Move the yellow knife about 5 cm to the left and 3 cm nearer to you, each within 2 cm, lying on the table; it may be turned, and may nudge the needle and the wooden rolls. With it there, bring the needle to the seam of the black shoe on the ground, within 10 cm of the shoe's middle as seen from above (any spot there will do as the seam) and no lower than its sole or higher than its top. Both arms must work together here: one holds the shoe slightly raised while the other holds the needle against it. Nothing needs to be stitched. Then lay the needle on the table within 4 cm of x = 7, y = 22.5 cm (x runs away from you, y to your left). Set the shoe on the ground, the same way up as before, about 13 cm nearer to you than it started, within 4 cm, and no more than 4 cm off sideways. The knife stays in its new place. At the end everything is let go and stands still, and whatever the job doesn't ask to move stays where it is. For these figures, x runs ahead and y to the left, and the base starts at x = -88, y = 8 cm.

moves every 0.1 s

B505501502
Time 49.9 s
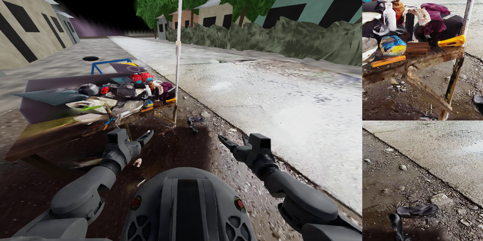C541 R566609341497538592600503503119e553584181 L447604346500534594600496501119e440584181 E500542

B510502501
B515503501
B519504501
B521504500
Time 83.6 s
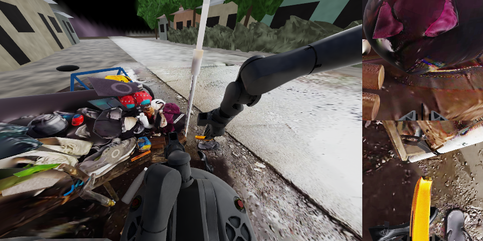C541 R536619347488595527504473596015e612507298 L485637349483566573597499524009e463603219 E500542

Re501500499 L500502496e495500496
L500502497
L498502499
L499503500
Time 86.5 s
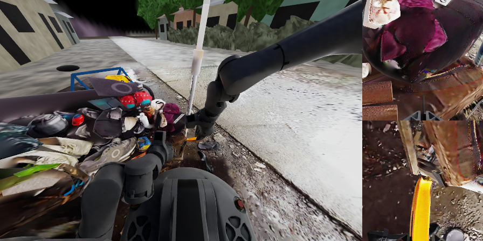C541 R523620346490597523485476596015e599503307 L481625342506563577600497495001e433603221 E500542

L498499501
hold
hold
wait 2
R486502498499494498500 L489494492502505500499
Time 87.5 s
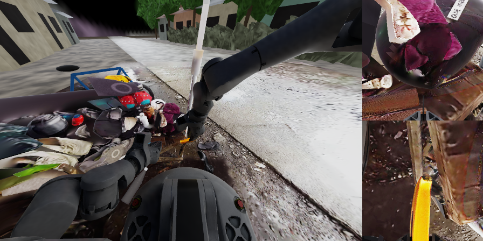C541 R511622346491598519466479592015e588502312 L469617338517557581598498481001e408584206 E500542

R472503500498488497500 L485492477502511500499e451421457
R474504502499489498500e480506507 L487496474501512499499
R473505505499488499500e482509507 L481492475502512498499
R476505502499489499500 L484497475500510499499
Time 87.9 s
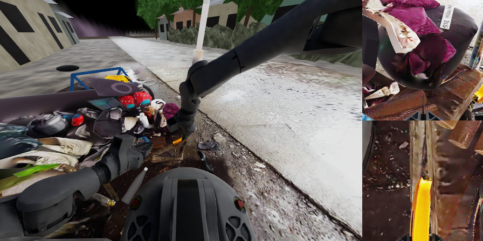C541 R501623348490598516451481585015e579503315 L462611331531552580594499465001e397554188 E500542

R478505503499489499500 L482498476501509499499
R480505504499489499500 L480493480502508498499e509453474
R481504504499491499500 L480495482501507498499e508462481
R486503503499494499500 L487497486501506499499
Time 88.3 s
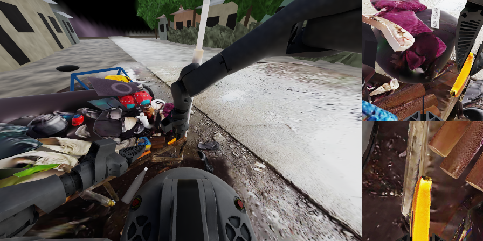C541 R493625350489598514439483577015e573505316 L455608324541549577589499454001e399538179 E500542

R489505504499496499500 L493499493
R491506506 L497500498
R493506505500498499500
R495505504
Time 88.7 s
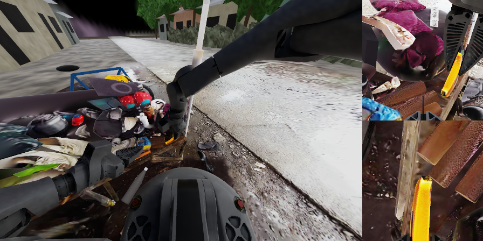C541 R489626352489599513436483575015e569507317 L454608323542549577588499453001e400536178 E500542

R497505503e498509502 Le496493502
R498504504e499509502 Le496491503
R498504503
R498502504
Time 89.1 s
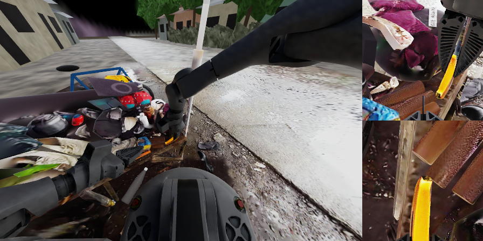C541 R488628353490599513436484575015e568510318 L454608323542549577588499452001e399534178 E500542

R498503502
R498504501
R499503500
R499502500 Le497495502
